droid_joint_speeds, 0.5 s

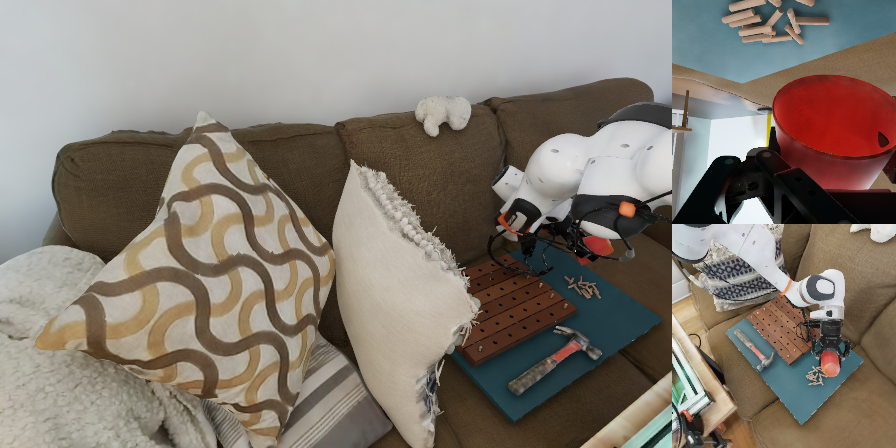R joints 22 94 -49 -75 12 116 121, 476 -326 150, -58 -63 -51, 75 -66 -3, 68. Camera 1 733 880, 70 -37 -60, -43 -90 5

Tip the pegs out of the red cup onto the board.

[-0.01, -0.01, 0.01, 0.00, -0.03, 0.00, 0.01, 0.68]
